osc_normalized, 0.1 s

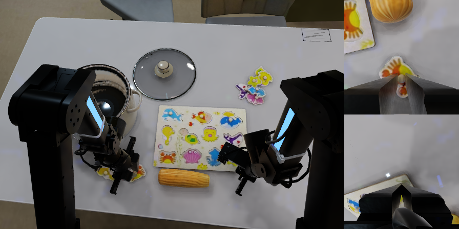R 239 -175 23, 29 10 -95, -81 55 -19, 0. L 228 160 19, -7 -25 -97, -95 30 -1, 11. Camera -1 0 850, 46 5 -89, -1 -100 -6

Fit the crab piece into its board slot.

[0.000, 0.000, 0.000, -0.006, 0.000, 0.003, 1.00, 0.002, -0.001, 0.031, 0.000, 0.000, 0.000, 1.00]
